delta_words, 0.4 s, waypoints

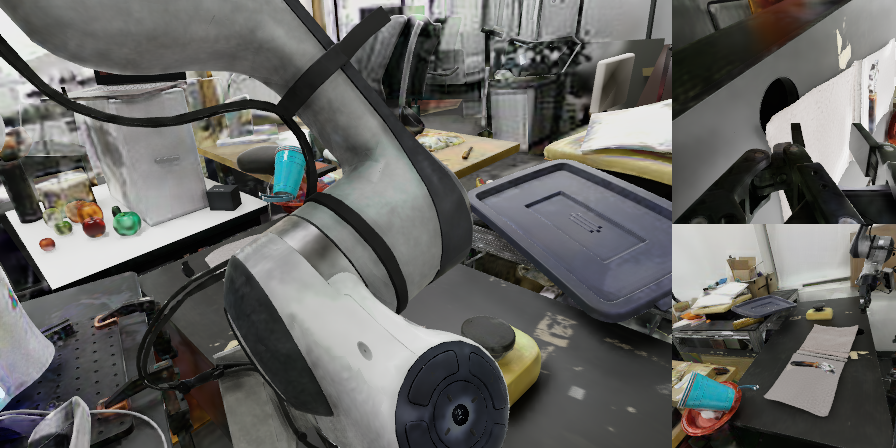R -73 388 392, -34 62 71, -22 -79 58, 40. Camera 477, -4 43 90, 100 9 0

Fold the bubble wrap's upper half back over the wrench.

R right 16 down 29 near 2 tipaway 4 tipright 1
